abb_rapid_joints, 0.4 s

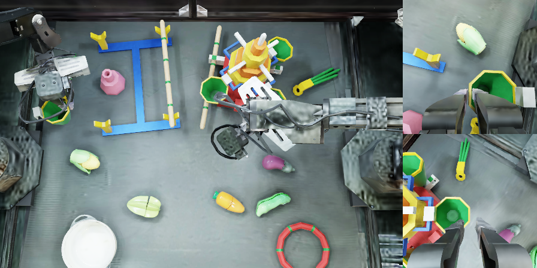R joints -6 1 16 -19 90 -36, 100 -193 164, 32 -33 -89, -81 -57 -8, 13. L joints 55 -3 37 -20 81 130, 132 290 98, -51 -6 -86, -33 93 13, 4. Camera -151 -21 908, 26 0 -97, 0 -100 0
T_ROB_R: MoveAbsJ [-5.6,1.3,16.1,-19.4,90.3,-35.7], vmax, fine, tool0;
T_ROB_R: g_MoveTo 13.2;
T_ROB_L: MoveAbsJ [55.4,-3.4,37.0,-20.2,80.6,130.3], vmax, fine, tool0;
T_ROB_L: g_MoveTo 3.9;

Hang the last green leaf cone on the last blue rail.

T_ROB_R: MoveAbsJ [-5.2,3.1,13.4,-15.5,94.8,-31.1], vmax, fine, tool0;
T_ROB_R: g_MoveTo 53.0;
T_ROB_L: MoveAbsJ [54.8,-3.1,32.5,-21.1,81.0,122.9], vmax, fine, tool0;
T_ROB_L: g_MoveTo 0.0;
